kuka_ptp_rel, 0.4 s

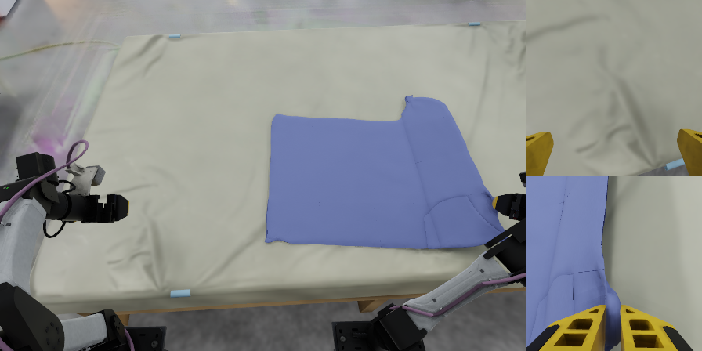R joints -63 140 124 -72 -43 -55, 317 -687 84, 62 29 -73, 1 -93 -37, 9. L joints 19 76 63 -59 22 19, 282 344 166, 39 -26 -88, -11 -97 24, 94. Camera -96 -43 871, 55 0 -83, -2 -100 -1

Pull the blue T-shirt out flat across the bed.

R: PTP_REL {A1 -0.62, A2 2.01, A3 0.38, A4 0.30, A5 -0.73, A6 0.21}
R: GRIP(0.0)
L: GRIP(94.4)
